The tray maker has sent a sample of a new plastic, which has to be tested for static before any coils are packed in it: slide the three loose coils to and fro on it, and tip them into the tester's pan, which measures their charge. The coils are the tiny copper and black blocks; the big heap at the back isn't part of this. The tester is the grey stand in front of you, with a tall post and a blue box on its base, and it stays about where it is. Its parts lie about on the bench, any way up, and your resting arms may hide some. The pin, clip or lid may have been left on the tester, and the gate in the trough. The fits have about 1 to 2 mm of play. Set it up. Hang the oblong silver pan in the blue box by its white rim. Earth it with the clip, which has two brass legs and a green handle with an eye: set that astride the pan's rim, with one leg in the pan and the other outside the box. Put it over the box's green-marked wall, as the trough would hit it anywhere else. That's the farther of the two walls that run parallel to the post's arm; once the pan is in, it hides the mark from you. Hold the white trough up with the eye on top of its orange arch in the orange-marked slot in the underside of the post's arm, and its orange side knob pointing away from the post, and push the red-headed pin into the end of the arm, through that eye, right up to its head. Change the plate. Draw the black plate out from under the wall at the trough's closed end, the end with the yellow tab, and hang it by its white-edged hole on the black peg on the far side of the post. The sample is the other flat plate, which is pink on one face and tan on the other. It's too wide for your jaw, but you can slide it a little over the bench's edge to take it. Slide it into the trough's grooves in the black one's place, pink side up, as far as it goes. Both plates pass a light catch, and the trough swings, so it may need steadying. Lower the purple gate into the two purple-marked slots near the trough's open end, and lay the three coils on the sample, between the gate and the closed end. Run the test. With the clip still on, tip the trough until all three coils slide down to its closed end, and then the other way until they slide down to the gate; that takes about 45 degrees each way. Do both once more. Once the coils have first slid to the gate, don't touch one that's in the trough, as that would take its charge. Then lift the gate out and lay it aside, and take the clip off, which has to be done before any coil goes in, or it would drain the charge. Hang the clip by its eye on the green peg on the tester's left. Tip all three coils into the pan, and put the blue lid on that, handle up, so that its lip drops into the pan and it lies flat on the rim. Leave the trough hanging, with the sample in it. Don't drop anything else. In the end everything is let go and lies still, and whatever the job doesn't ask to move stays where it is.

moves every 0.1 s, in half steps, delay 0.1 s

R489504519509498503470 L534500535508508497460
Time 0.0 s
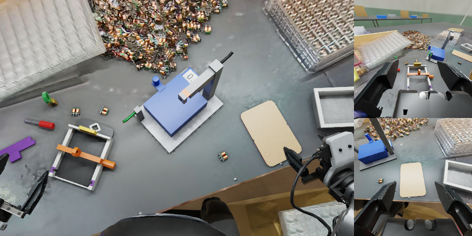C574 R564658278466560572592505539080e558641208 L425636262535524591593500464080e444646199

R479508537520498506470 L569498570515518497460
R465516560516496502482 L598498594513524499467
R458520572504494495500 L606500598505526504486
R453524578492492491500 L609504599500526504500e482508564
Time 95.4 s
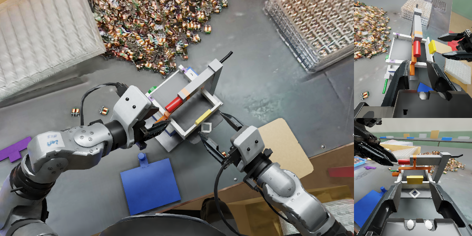C574 R513647285432522570572499569056e572629215 L487644289568556548565485426034e428631242

R503508498 L494504499
R503510498 L494504499
R503510498 L494504499
R503510498 L494504499
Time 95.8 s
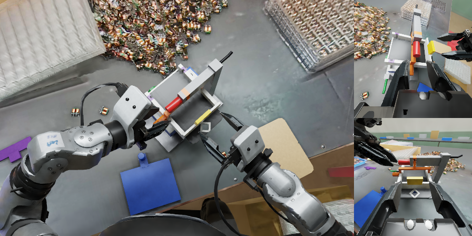C574 R513646285432522570572499569056e572629215 L487644289568556548565485426034e428631242

R503510498 L494504499
R503510498 L494504499
R503510498 L494504499
R503510498 L493504500
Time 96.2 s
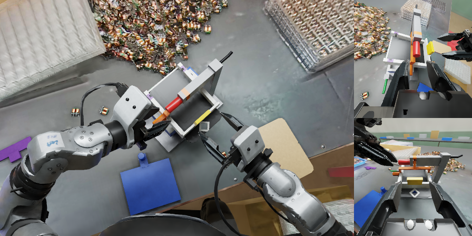C574 R513647285432522570572499570056e572629215 L487644289568556548565485425034e428631242

R503508498 L496504500
R502506499 L496504500
R502506499 L497504499
R502506499 L497504499
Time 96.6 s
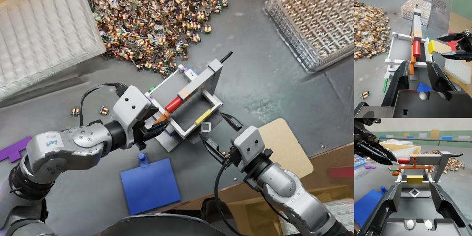C574 R514647285432523570572499570056e572629215 L487644289568556548565485426034e428631242

R502504499 L497504499
R502504499 L497504499
R502504499 L497504499
R502504499 L497504499
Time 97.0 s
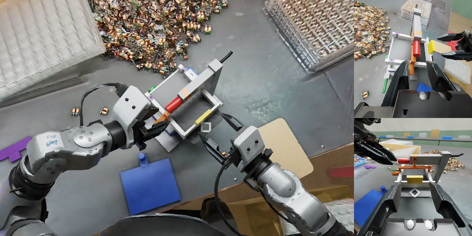C574 R514647285433523570572499570056e572629215 L487644289568556548565485426034e428631242

R502504499
R502504499
hold
hold
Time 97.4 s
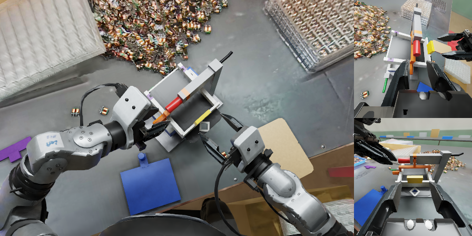C574 R514647284433523570572499570056e572629215 L487644289568556548565485426034e428631242

hold
hold
hold
hold
